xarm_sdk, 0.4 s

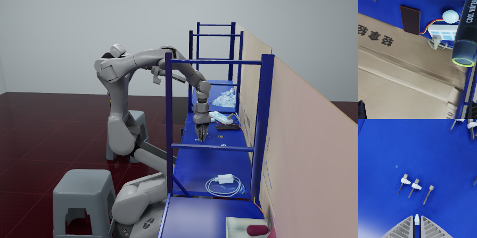R 487 -7 28, 1 0 -100, 90 43 0, 6. L 350 341 305, 92 1 -38, -14 94 -32, 119. Camera 550 -1761 798, -11 93 -34, 99 11 0
right.set_servo_cartesian([487.4, -6.6, 27.8, 179.7, 0.4, 115.2])
right.set_gripper_position(40)
left.set_servo_cartesian([349.6, 341.4, 305.2, -140.3, 60.2, -135.4])
left.set_gripper_position(844)

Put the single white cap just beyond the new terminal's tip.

right.set_servo_cartesian([484.2, -5.5, 16.7, 180.0, 0.4, 115.2])
right.set_gripper_position(29)
